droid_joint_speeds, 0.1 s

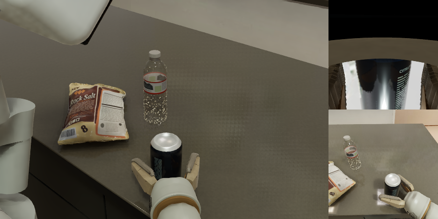R joints -59 9 63 126 118 53 38, 356 -54 60, 66 75 -1, -75 66 0, 114. Camera -160 -488 575, 66 56 -50, 65 -76 0

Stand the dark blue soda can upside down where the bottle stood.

[0.00, 0.00, 0.00, 0.00, 0.00, 0.00, 0.00, 0.22]
